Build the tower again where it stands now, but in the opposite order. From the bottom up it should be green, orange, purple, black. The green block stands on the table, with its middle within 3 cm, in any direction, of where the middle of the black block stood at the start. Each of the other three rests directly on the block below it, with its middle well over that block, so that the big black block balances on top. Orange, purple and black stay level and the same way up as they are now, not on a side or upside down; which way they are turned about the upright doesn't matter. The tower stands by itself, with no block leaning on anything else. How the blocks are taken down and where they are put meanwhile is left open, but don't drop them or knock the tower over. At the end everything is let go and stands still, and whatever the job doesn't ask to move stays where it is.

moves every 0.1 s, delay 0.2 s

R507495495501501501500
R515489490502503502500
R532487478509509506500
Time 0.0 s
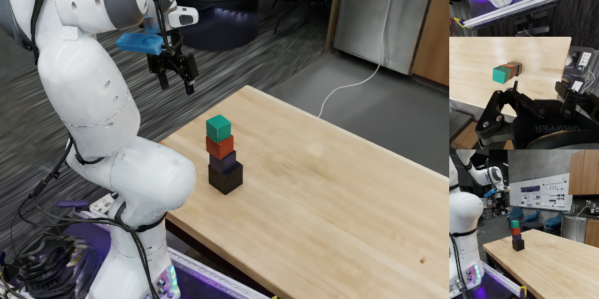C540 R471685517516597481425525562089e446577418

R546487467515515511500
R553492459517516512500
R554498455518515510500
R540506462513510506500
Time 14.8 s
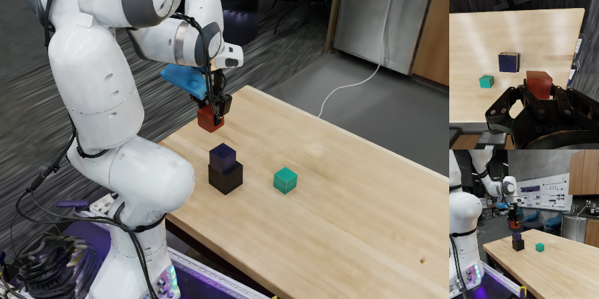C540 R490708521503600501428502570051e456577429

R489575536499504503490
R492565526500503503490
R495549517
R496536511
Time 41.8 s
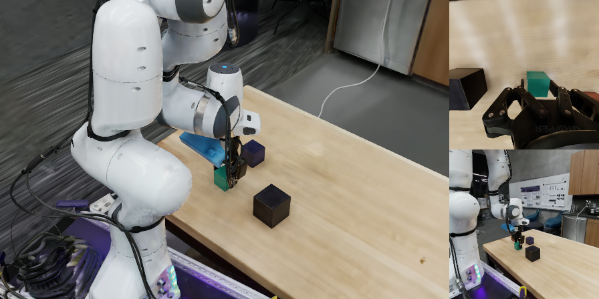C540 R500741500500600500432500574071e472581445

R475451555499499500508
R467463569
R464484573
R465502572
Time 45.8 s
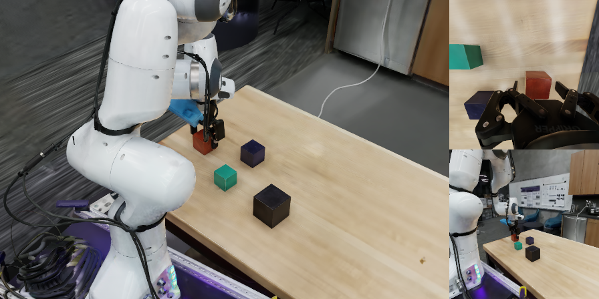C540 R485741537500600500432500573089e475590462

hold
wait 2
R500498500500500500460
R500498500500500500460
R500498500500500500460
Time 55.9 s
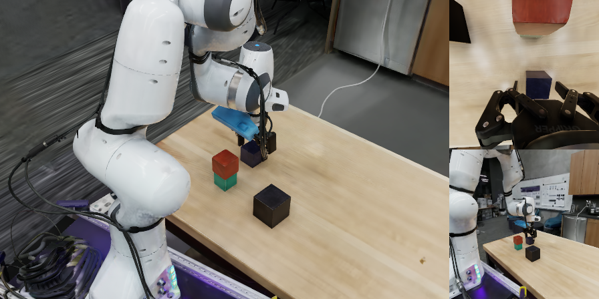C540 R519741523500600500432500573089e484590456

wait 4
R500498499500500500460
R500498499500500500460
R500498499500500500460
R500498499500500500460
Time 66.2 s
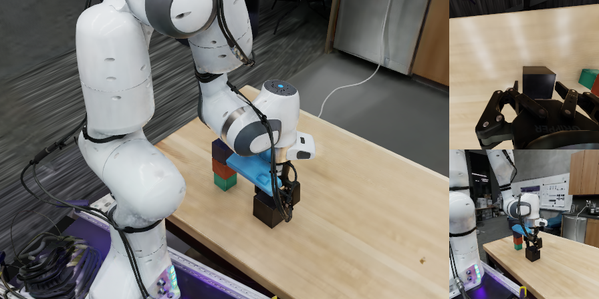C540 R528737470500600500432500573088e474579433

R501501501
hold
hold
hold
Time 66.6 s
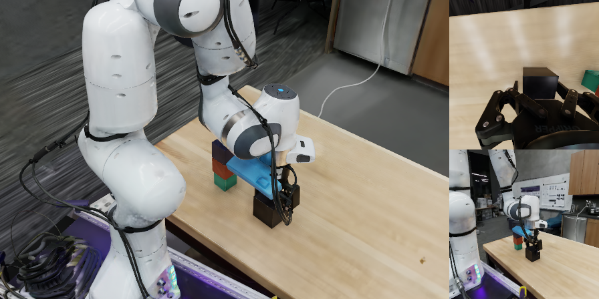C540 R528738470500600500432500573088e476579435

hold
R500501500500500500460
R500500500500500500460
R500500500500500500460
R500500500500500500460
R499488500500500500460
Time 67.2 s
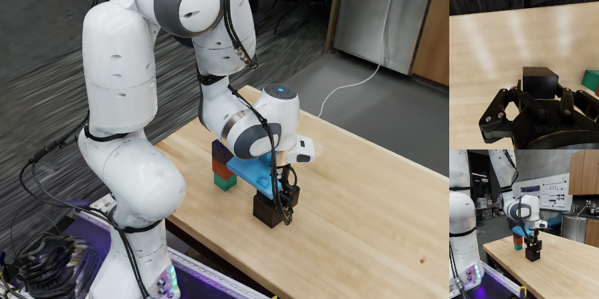C540 R528738470500600500432500573067e476579435

R499476500500500500460
R496451503500500500460
R492428506
R485412513
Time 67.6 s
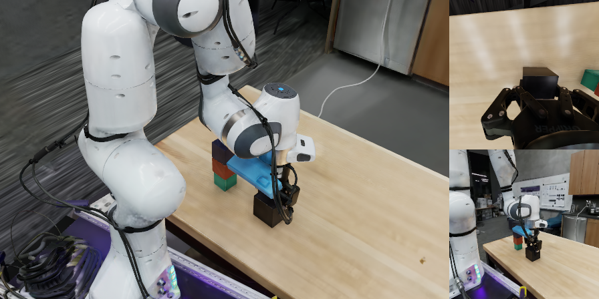C540 R528736470499600500431500572067e471578431

R477404518
R465408525
R458415529499501497490
R450429536499502498490
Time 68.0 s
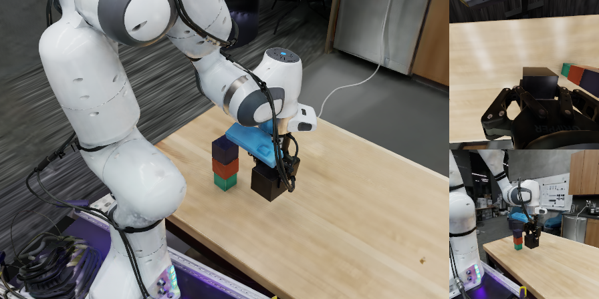C540 R526716476498600501430498571067e457576420

R446441541499503498490
R446462543499503499490
R448479542498503499490
R463499529498504499490
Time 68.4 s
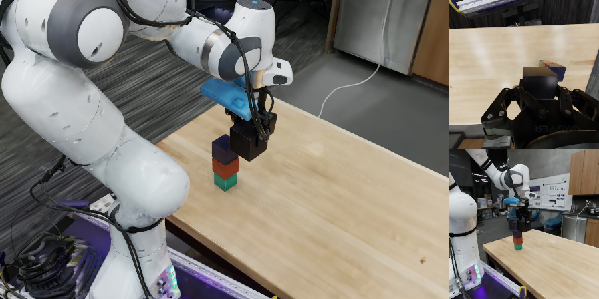C540 R509694491499600502429498570067e441578408

R476512518497504500490
R490512507498504500490
R499509503499504500490
R502504501499504499490
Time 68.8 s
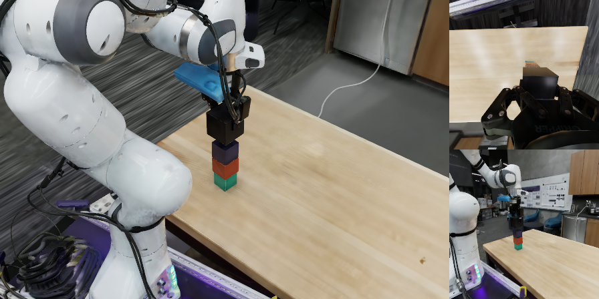C540 R499695499499600501428499570067e441578407

R502500500499504499490
R502498500500504498490
R502497500500504498490
R502497500500503498490
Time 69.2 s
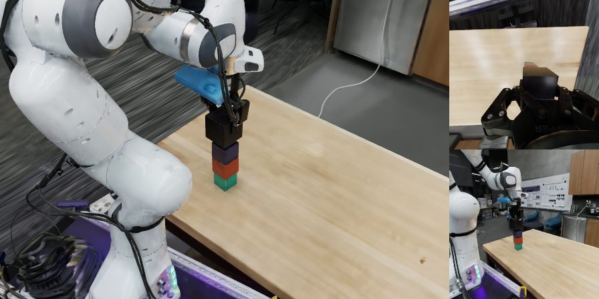C540 R499697499499600500429499570067e442578409

R502497499
R502497499
R502498498
R503498498
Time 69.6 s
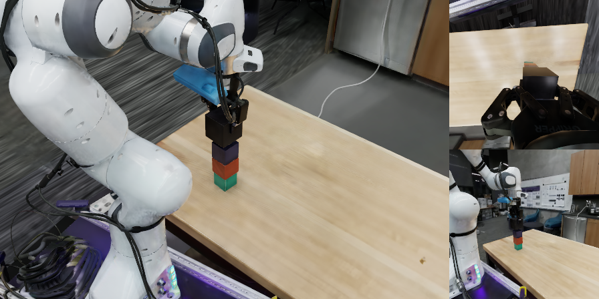C540 R499697500499600500431499572067e442578409

R503499497
R502499497
R501500498
R500501498
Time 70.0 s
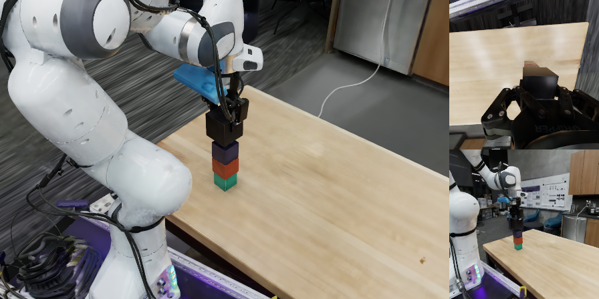C540 R499696500500600501431500572067e441578409

R499501498
R499501498
R499506499
R499510499
R499513499
R500516500
R501516501
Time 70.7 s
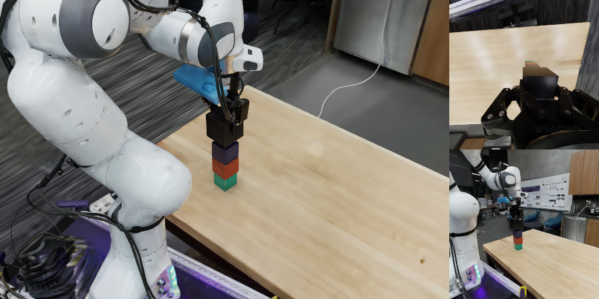C540 R499697499500600500431500572067e441578409

R501515502
R501511503
R501508503
R501506503
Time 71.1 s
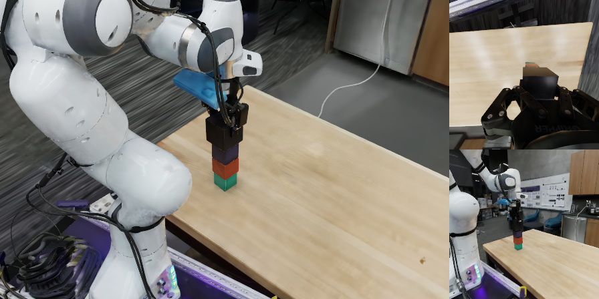C540 R499700499500600500431500572067e442578410

R501505503
R501505503
R501505502
R500504501
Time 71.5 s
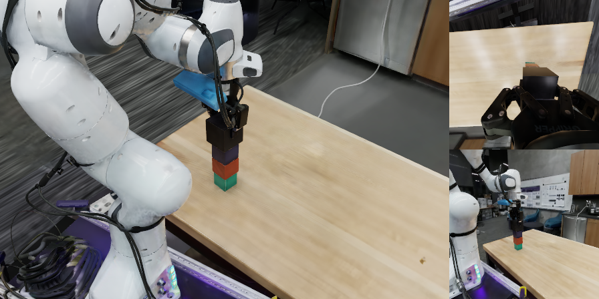C540 R499700499500600500431500572067e443577411

R500502501
hold
hold
hold
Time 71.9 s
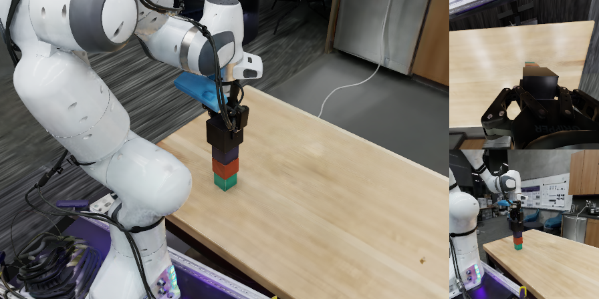C540 R499701499500600500431500572067e444577412

R500500500500500500522
R500499500500500500522
R500488500500500500522
R500477500500500501515
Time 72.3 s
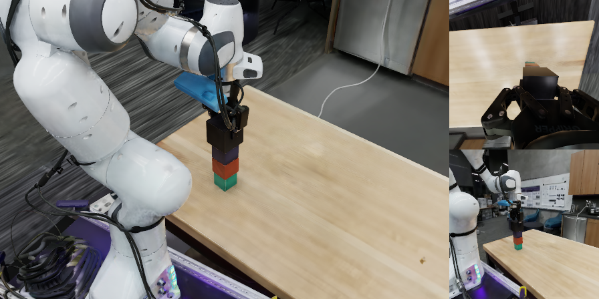C540 R499701499500600500431500572070e443577412

R497461497500500501505
R494447493
R485441484
R477441476
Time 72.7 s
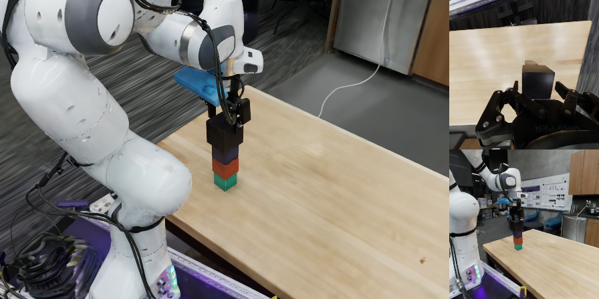C540 R499695500500600500431500572089e440579408

R473451473
R472462475
R478476482
R484489488
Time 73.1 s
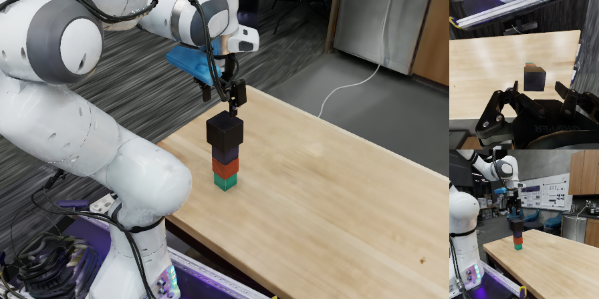C540 R496681495501600499431502572088e433582399

R488497492
R489501494500500503500
R490501495500500503500
R490500496500500503500
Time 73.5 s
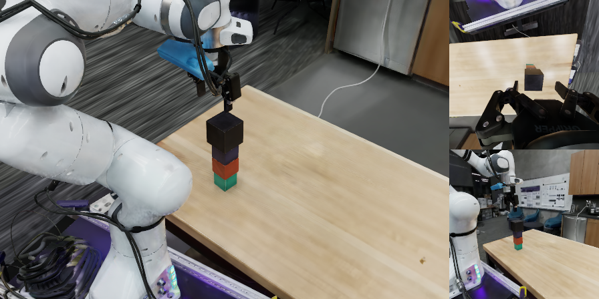C540 R494677493503600500431502572088e429586393

R491499497500499503500
R493499498
R496499499
hold
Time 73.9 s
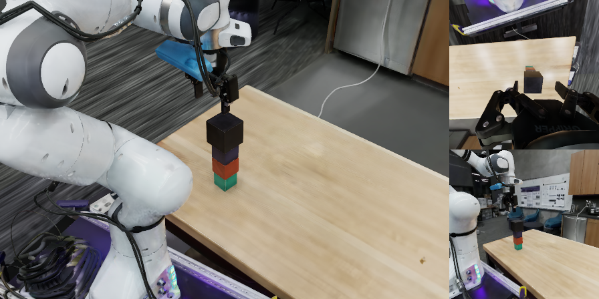C540 R492677492501600499431501572088e429586392

hold
hold
hold
hold
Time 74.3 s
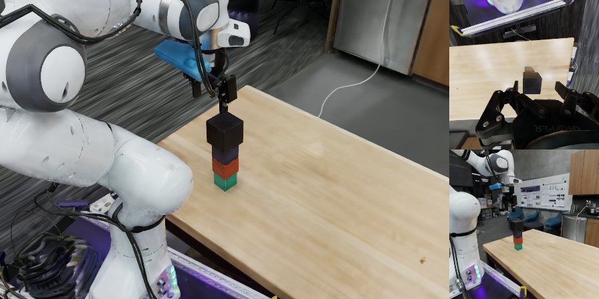C540 R491677491500600500431500572088e429586391

hold
hold
hold
hold
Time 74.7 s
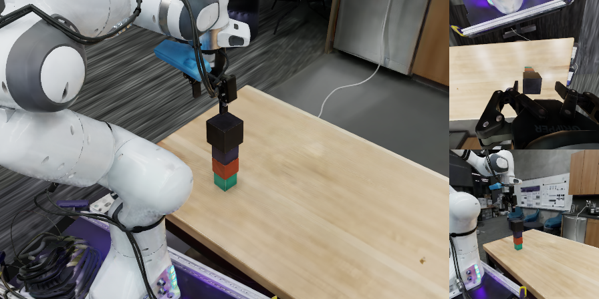C540 R491677491500600500431500572088e429586391

hold
hold
hold
hold
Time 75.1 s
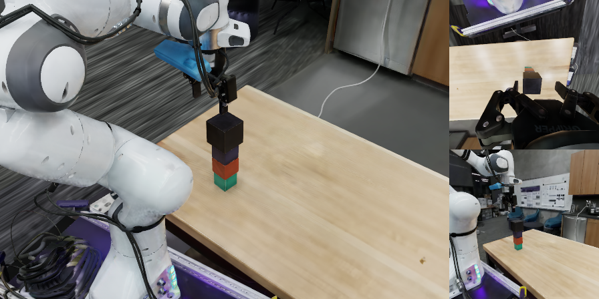C540 R491677491500600500431500572088e429586391

hold
hold
hold
hold
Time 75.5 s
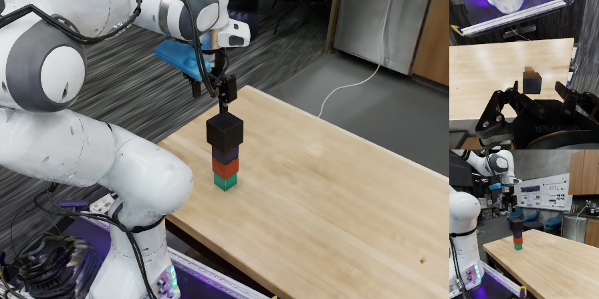C540 R491677491500600500431500572088e429586391

done
